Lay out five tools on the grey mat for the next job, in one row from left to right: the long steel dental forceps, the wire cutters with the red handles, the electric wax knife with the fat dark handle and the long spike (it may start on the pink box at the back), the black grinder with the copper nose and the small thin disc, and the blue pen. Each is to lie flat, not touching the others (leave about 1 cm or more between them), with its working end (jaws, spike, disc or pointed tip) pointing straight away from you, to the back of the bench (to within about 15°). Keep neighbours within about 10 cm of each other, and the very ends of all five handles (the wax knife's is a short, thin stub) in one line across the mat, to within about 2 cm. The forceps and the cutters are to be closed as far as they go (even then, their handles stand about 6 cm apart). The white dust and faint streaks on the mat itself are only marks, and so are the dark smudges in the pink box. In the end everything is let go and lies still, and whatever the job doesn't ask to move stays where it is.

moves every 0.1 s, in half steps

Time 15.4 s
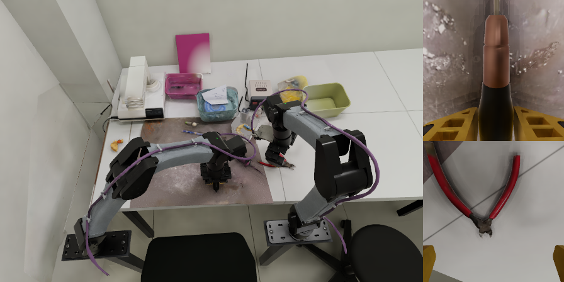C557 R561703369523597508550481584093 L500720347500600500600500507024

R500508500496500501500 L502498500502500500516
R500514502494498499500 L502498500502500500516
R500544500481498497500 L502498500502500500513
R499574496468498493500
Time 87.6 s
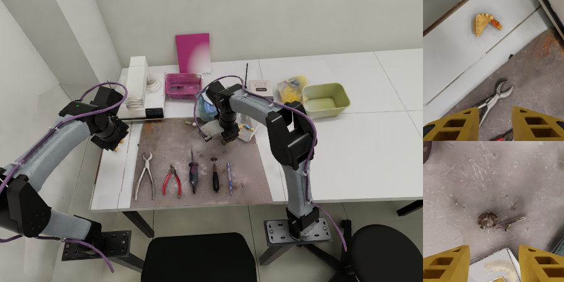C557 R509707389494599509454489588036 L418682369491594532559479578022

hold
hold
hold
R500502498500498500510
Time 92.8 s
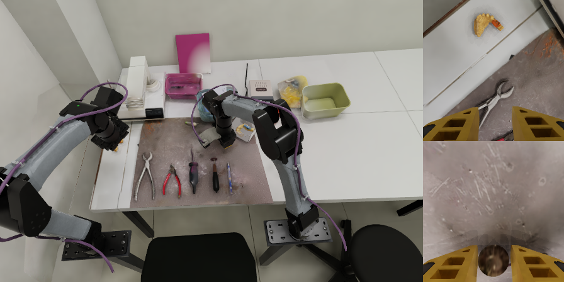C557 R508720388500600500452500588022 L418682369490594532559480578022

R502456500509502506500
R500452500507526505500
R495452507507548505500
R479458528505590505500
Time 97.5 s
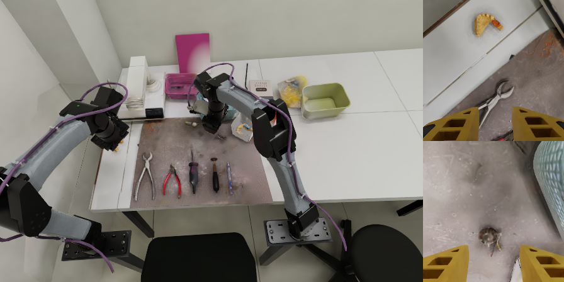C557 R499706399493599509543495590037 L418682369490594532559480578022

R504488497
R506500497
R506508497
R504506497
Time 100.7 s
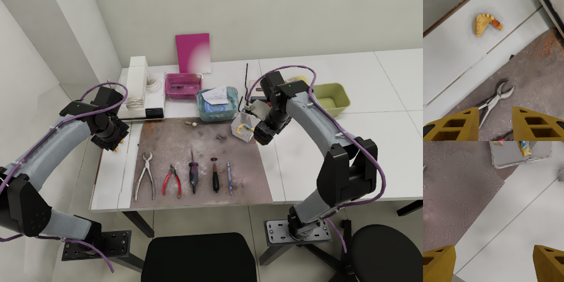C557 R544683375494598518568491572059 L418682369490594532559480578022

R501494506
R501496504
hold
hold
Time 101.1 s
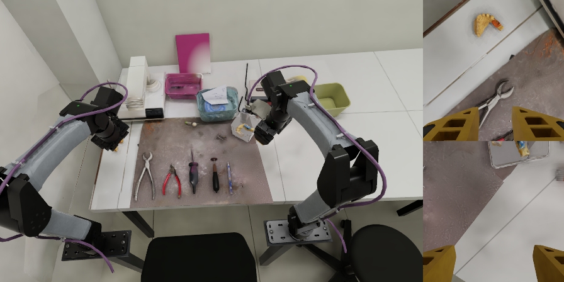C557 R544682375494598518569491572059 L418682369490594532559480578022

hold
hold
hold
hold
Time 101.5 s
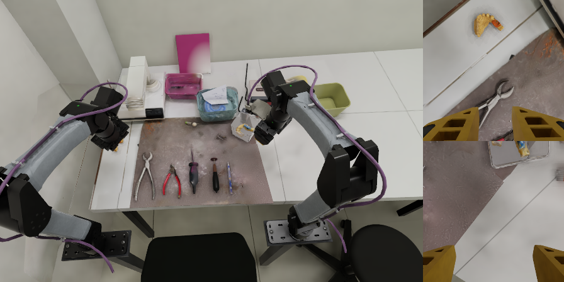C557 R544682375494598518569491572059 L418682369490594532559480578022

hold
hold
hold
hold
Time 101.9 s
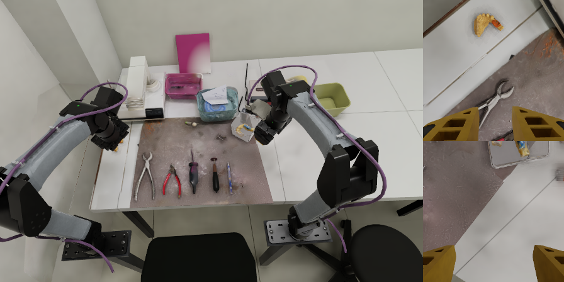C557 R544682375494598518569491572059 L418682369490594532559480578022

hold
hold
hold
hold
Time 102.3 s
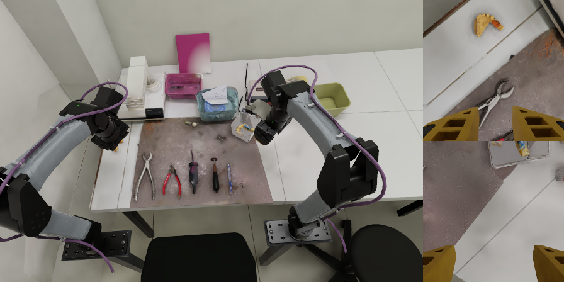C557 R544682375494598518569491572059 L418682369490594532559480578022

done
